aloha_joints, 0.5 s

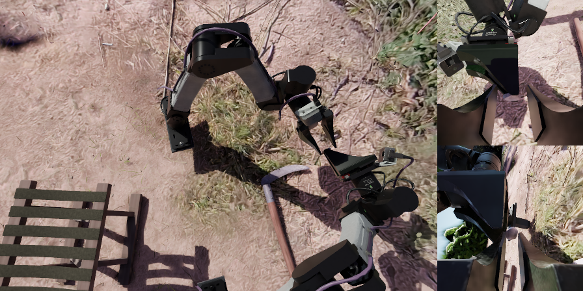R joints 22 144 98 48 -78 73, 417 48 235, -19 98 0, 31 6 -95, 16. L joints -13 113 51 63 66 19, 403 62 256, 20 -98 1, -91 -19 -36, 40. Camera 58 -67 881, 8 32 -95, 97 -24 0
[-0.229, 1.966, 0.898, 1.108, 1.145, 0.337, 0.46, 0.384, 2.520, 1.711, 0.841, -1.369, 1.279, 0.18]

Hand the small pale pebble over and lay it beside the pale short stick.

[-0.228, 1.994, 0.899, 1.077, 1.119, 0.343, 0.46, 0.384, 2.520, 1.711, 0.841, -1.369, 1.279, 0.13]
